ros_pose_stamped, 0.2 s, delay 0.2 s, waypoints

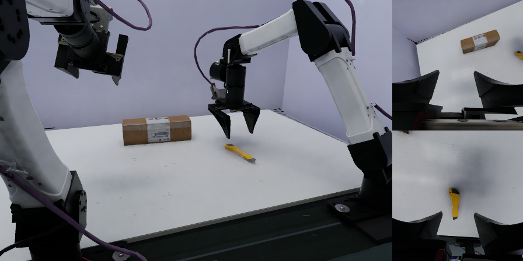R 366 -158 65, 10 -1 -100, 18 -98 3, 81. L 360 239 259, 88 -19 -44, -29 -95 -16, 95. Camera -358 205 355, 90 -28 -34, -30 -96 0
right_pose: {position: {x: 0.3663, y: -0.1579, z: 0.0651}, orientation: {x: 0.995, y: 0.089, z: 0.047, w: 0.009}}
right_gripper: {position: 0.0812}
left_pose: {position: {x: 0.3598, y: 0.2388, z: 0.2588}, orientation: {x: 0.832, y: -0.165, z: 0.530, w: 0.011}}
left_gripper: {position: 0.0947}

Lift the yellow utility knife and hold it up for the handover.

right_pose: {position: {x: 0.3642, y: -0.1510, z: 0.0509}, orientation: {x: 0.996, y: 0.088, z: 0.010, w: 0.004}}
right_gripper: {position: 0.0795}
left_pose: {position: {x: 0.3598, y: 0.2388, z: 0.2589}, orientation: {x: 0.832, y: -0.165, z: 0.530, w: 0.012}}
